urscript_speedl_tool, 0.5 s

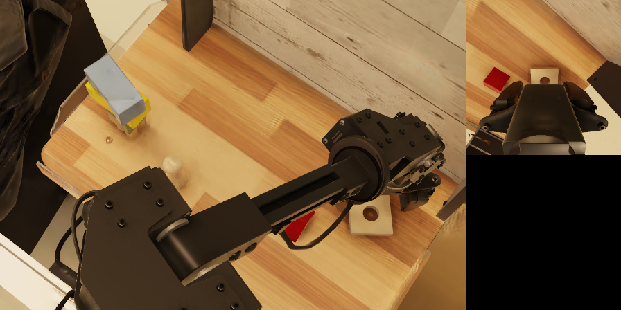R 141 715 204, 1 100 0, 100 -1 2, 55. Camera 767, 0 94 33, 100 0 0

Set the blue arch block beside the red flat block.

speedl(in_tool([0.036, -0.095, -0.061, 0.02, 0.00, -0.26]), a=5)
rq_move(0)
